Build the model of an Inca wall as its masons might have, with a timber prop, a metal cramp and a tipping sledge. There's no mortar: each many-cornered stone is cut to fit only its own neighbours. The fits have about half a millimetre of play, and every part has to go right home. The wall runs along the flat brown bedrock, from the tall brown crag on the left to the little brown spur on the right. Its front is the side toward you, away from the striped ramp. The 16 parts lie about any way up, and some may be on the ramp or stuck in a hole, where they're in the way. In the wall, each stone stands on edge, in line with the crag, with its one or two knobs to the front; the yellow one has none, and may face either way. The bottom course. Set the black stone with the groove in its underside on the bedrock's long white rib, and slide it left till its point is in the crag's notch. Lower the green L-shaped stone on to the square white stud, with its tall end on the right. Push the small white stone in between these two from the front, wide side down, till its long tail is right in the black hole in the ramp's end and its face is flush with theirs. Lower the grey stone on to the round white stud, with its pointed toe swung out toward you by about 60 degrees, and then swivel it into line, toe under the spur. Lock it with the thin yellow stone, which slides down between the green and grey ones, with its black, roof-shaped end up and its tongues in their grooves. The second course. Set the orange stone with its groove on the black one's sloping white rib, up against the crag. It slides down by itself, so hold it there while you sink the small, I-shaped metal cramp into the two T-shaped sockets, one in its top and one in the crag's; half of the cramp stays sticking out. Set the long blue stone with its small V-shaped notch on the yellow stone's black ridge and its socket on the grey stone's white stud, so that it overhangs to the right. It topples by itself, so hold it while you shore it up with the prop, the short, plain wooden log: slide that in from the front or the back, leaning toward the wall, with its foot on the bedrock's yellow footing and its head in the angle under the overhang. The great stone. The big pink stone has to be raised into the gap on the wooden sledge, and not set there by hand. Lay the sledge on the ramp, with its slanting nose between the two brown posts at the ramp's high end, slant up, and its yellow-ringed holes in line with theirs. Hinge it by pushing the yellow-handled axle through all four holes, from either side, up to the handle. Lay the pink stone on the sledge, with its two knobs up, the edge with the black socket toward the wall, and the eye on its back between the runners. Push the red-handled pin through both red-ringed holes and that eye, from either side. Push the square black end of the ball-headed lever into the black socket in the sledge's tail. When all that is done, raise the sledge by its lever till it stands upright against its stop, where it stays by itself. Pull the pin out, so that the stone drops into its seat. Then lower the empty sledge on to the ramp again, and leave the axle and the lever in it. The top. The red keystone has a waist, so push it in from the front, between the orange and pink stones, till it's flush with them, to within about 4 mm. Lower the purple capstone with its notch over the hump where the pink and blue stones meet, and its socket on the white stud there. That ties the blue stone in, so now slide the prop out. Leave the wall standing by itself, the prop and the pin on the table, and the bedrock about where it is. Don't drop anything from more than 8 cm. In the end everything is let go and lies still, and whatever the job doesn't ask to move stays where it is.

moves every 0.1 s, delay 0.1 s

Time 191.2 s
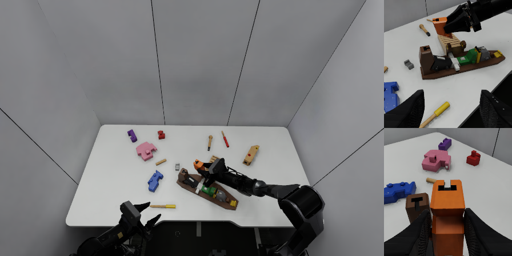C550 R514707361424536554558500582030 L469690310564544563570500429052

R485513484502489504490
R490516493502494504490
R492518496501496504490
R494516497501498504490
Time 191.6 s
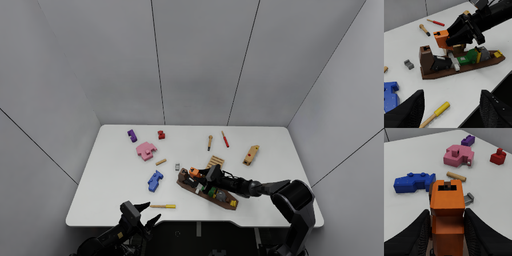C550 R510713356418535545548499588030 L469690310564544563570500429052

R495509499501499504490
R495505500501500504490
R494504501501500504490
R493504501501500505490
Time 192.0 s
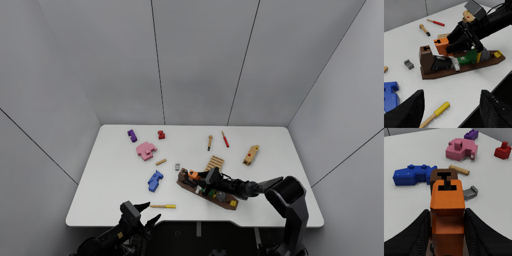C550 R509719356417535544546499589030 L469690310564544563570500429052

R493503501501500505490
R493501502501500505490
R493500503501500504490
R493499503501499504490
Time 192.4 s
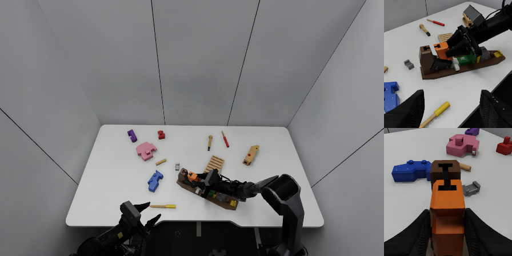C550 R508722355417535544546499589030 L469690310564544563570500429052

R494498503501499504490
R495498502501500504490
R496499501500500503490
R496499501
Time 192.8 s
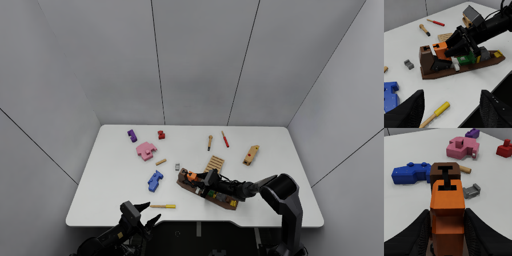C550 R508722356417534544546499589030 L469690310564544563570500429052

R496499501
R496499501
R497499501
R498499501
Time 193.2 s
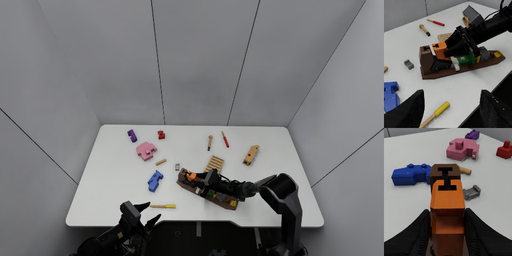C550 R507722356416533544546499589030 L469690310564544563570500429052

hold
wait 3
R499500499
hold
R499499499501499500490
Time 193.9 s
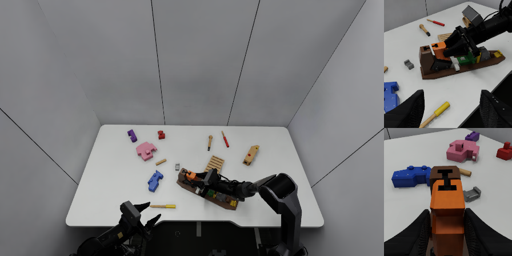C550 R507722356416532544546500589030 L469690310564544563570500429052

R499499498
R499499498
R499499499
R499499499
hold
R499500499
hold
R499501499
R500500501
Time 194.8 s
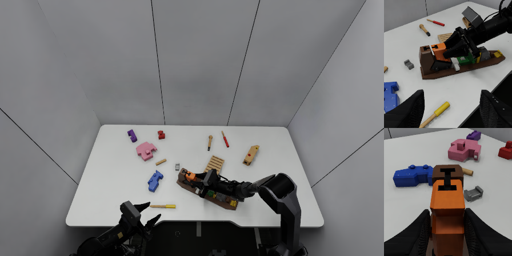C550 R506722356416532543546500589030 L469690310564544563570500429052

R499500501
R499500501
R497500502
R495500503
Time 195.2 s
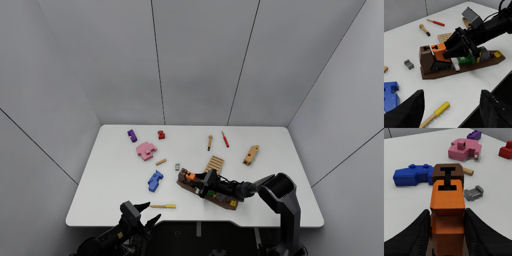C550 R506723356416532543546500589030 L469690310564544563570500429052

R496500502
R497501501
R499502500
hold
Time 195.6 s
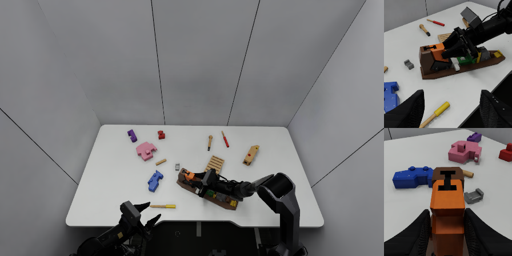C550 R505722356415531543545500589030 L469690310564544563570500429052

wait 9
L502497504493497498508
L504494507486494496508
L507491511480491494500
L508489513479490492500
L509490515478490492500
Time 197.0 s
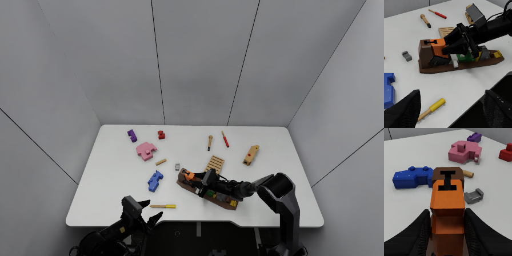C550 R505722356415531543545500589030 L470689312561550561574491433060

L509491516478490492500
L510493517478489492500
L510493518479489492500
L510495520479488492500
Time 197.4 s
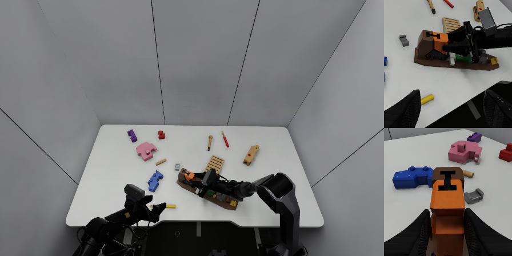C550 R505722356415531543545500589030 L473687317558561554580467450060

L510496521480489493500
L510498522479488492500
L510498523479487492500
L509500524479487492500
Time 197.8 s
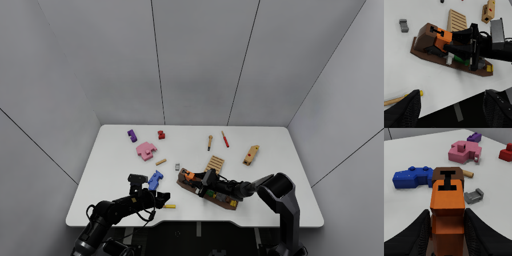C550 R505722356415531543545500589030 L476686322557567547582454467060

L509501525480487493500
L509503526480487493500
L508504527480487493500
L508506528480486492500
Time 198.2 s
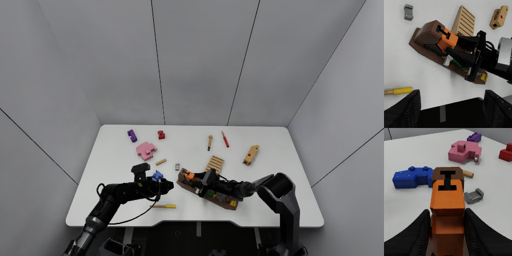C550 R505722356415531543545500589030 L479687331556574538581442494060

L507507528480486492500
L507509528480486493500
L506509528480487493500
L505511528480487493500
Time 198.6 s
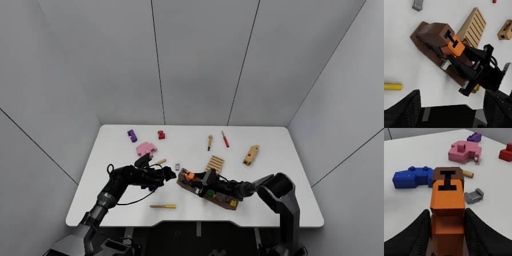C550 R505722356415531543545500589030 L481690340556578529576438521060

L505513529480486493500
L504515529480486493500
L504517529480486493500
L503518528481486493500
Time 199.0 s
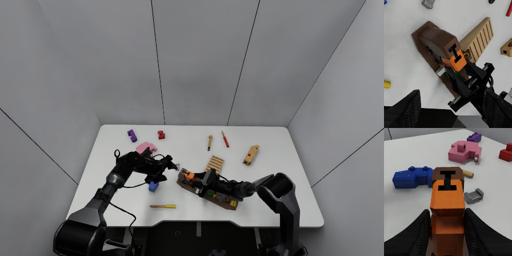C550 R505722356415531543545500589030 L483695349557579521566441546060

L502519527481486493500
L501521527480486494500
L500522527480486494500
L499524526480485493500
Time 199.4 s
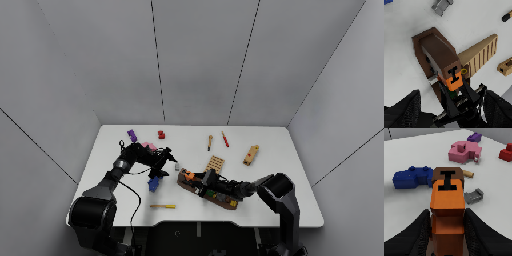C550 R505722356415531543545500589030 L483701358559579515555447565060

L498525526480485493500
L498526525480486493500
L498527524481486493500
L497529522481486494500
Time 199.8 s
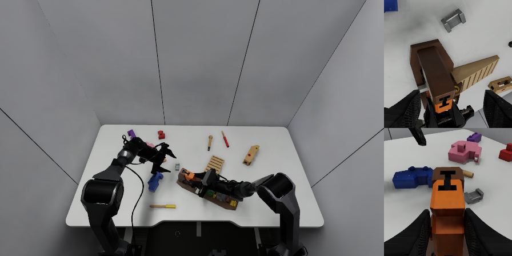C550 R505722356415531543545500589030 L482711367563578507537463585060

L496530522480486494500
L495529519481487494500
L496525516483488494500
L497521512486490495500
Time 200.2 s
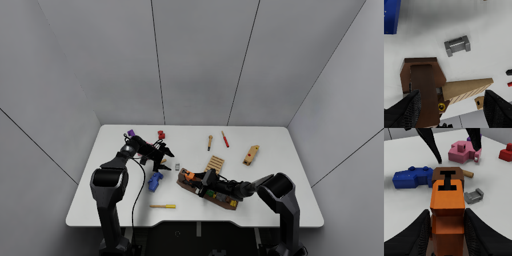C550 R505722356415531543545500589030 L481721374566575501520480596060

L499512507491494496500
L499510505493495497500
L499509505493496497500
L499510505493496497500
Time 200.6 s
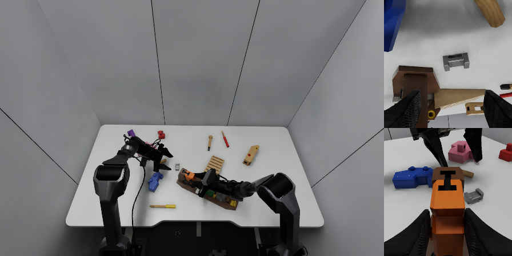C550 R505722356415531543545500589030 L480726377568573500512489599060

L499510504493496497500
L499509503494497497500
L500508503494497498500
L500507504495497498500
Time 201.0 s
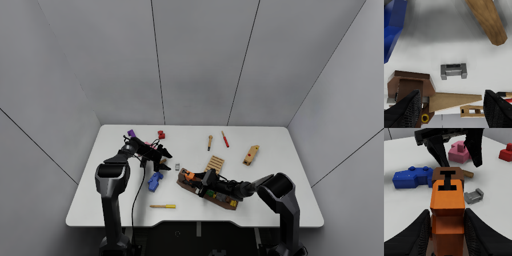C550 R505722356415531543545500589030 L479729379570572499507495600060

L500506503495497498500
L500504502496498498500
L501502500497499498500
hold
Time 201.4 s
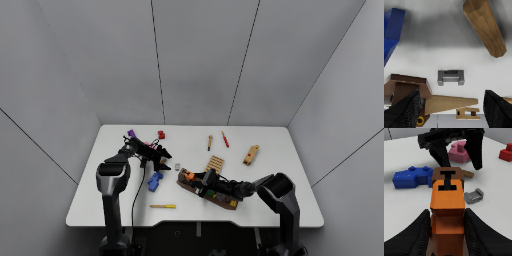C550 R505722356415531543545500589030 L479731380570571498504498600060

hold
hold
hold
hold
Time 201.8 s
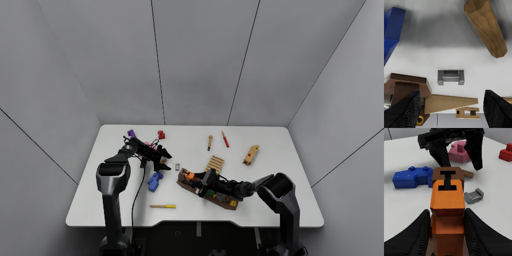C550 R505722356415531543545500589030 L479731380571571498504499600060

hold
hold
hold
hold
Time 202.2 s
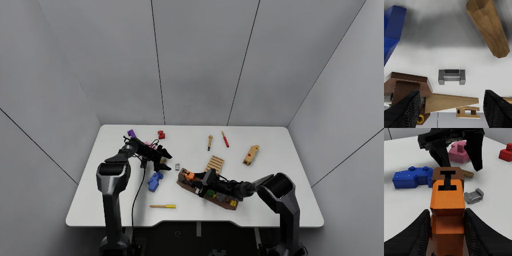C550 R505722356415531543545500589030 L479731380571570497504500600060

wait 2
L506506500
L512511500
L510510501
L512511501
L511511501
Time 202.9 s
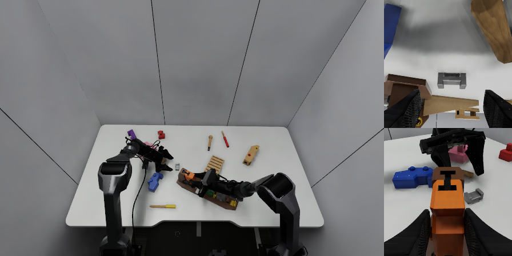C550 R505722356415531543545500589030 L481734380572569497503501600060

L511511500
L509509500
L508508500
L507508499
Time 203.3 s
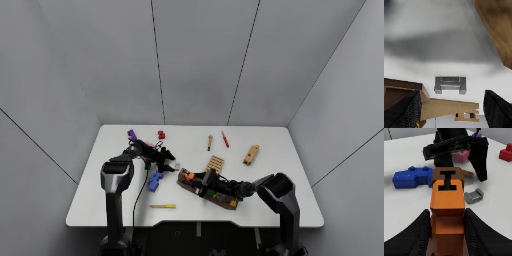C550 R505722356415531543545500589030 L484736380572569497503501600060

L508509499
L508510499
L508509499
L506507499
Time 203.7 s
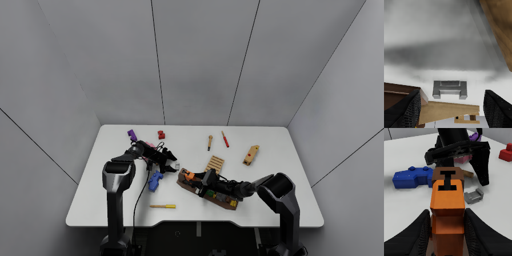C550 R505722356415531543545500589030 L486738380572569497503501600060

L504505499
L502504499
L502503499
L501503498
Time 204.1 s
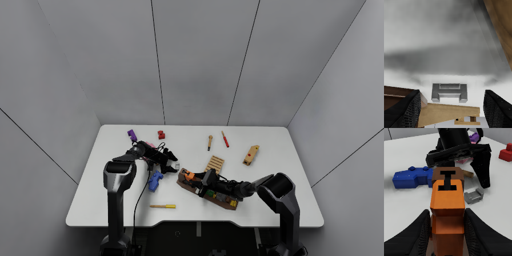C550 R505722356415531543545500589030 L486739380572570497503501600060

L501502498
L500501498
hold
hold
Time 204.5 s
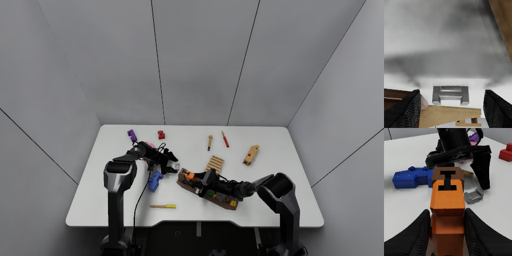C550 R505722356415531543545500589030 L487739380571570497503500600060

hold
hold
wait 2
L500499500501500500460
L500499500500500500460
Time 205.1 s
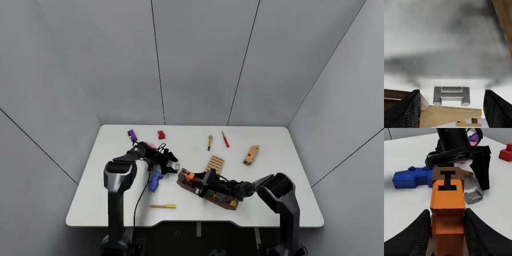C550 R505722356415531543545500589030 L487740379571570497503500600053

L500499501500500500460
L500499501500500500466
L500498501501500500466
L500499501501500500466
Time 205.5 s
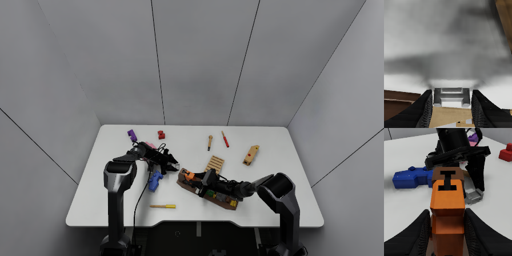C550 R505722356415531543545500589030 L487740379571570497503500600036

L500493501
L500486501
L500481500
L500478499
L501484498
L501490497
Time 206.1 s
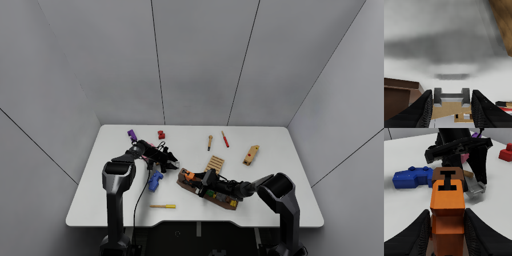C550 R505722356415531543545500589030 L487735380571570499502499600036

L501494498
L501495498
L501495498
L501495499
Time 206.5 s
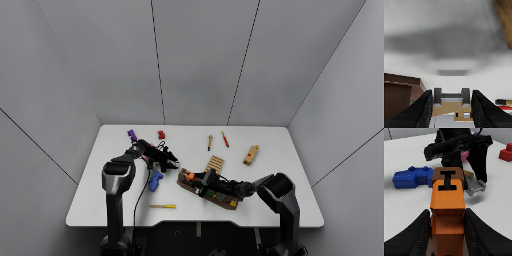C550 R505722356415531543545500589030 L487734380571570499503499600036

L501496499
L500497500
L500498501
hold
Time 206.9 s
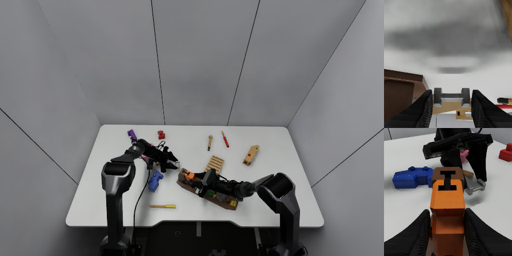C550 R505722356415531543545500589030 L487733379571570498503500600036

hold
hold
hold
L497487499502500501490
L495474498504501503490
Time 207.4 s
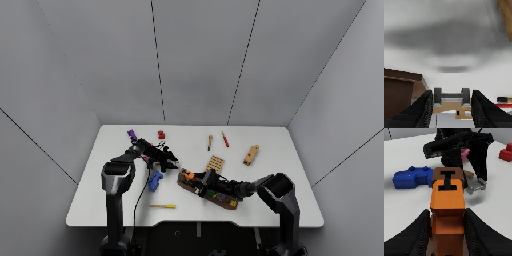C550 R505722356415531543545500589030 L487733380571570498503499600036

L487474497510502507490
L481482494514502511490
L476494493517503514490
L472502494519503516490
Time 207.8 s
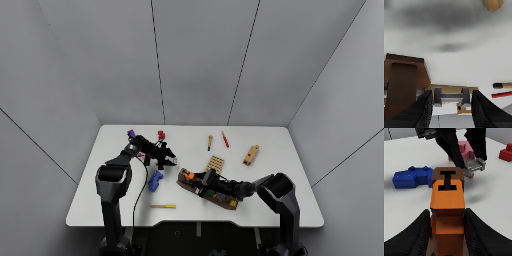C550 R505722356415531543545500589030 L484724379567574503506490599036

L471504495519504516490
L470504495519505516490
L470503494519505517490
L469502494519506517490
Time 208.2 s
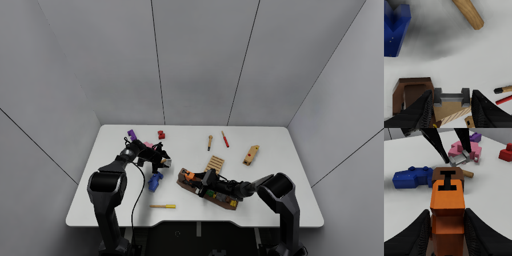C550 R505722356415531543545500589030 L477723376556582516514472595036

L469502494519506518490
L468503495519507518490
L467504495518507519490
L467505495517507520490
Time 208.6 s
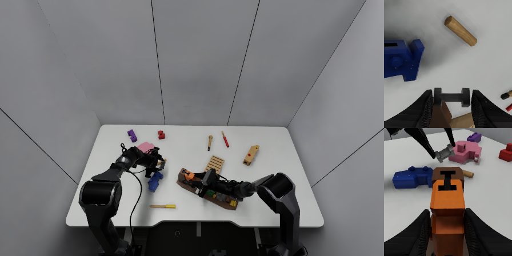C550 R505722356415531543545500589030 L467723373542586530529456585036

L467506495516508520490
L468506495515508521490
L468507496515509521490
L469507496514510521490
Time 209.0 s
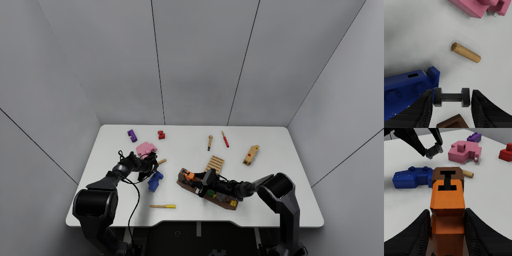C550 R505722356415531543545500589030 L458724370528587541546450573036

L470507497513511522490
L470507497513510522490
L472508496512511522490
L474509496510512522490
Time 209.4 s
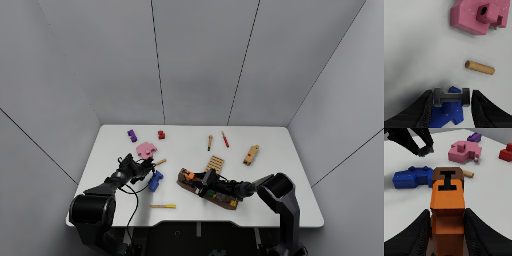C550 R505722356415531543545500589030 L450726368515585550565453560036

L475504503511509520490
L475498510514507518490
L481500506510506515490
L487506497504507512490
